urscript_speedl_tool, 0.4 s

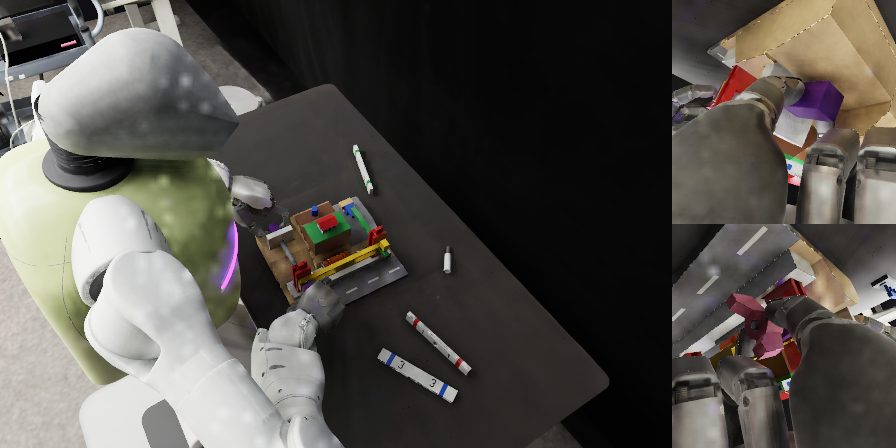R -50 955 523, -8 85 52, -86 20 -46, 20, tips -40 -79 198, -37 -105 197, -20 -74 103, 1 -77 96, 20 -84 87. L -147 953 699, 38 86 -34, 80 -12 58, 20, tips -43 79 197, -42 108 198, -20 74 102, 0 76 96, 18 82 86. Camera 1023, 0 80 60, 100 0 0

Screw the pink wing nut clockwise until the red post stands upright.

speedl(in_tool([0.000, -0.001, 0.001, -0.31, 0.02, 0.19]), a=5) # right
rq_move(255) # right
set_thumb([0.000, 0.000, 0.000]) # right
set_index([0.000, 0.000, 0.000]) # right
set_middle([0.000, 0.000, 0.000]) # right
set_ring([0.000, 0.000, 0.000]) # right
set_little([0.000, 0.000, 0.000]) # right
speedl(in_tool([0.000, 0.000, 0.000, 0.01, 0.00, 0.00]), a=5) # left
rq_move(255) # left
set_thumb([0.000, 0.000, 0.000]) # left
set_index([0.000, 0.000, 0.000]) # left
set_middle([0.000, 0.000, 0.000]) # left
set_ring([0.000, 0.000, 0.000]) # left
set_little([0.000, 0.000, 0.000]) # left
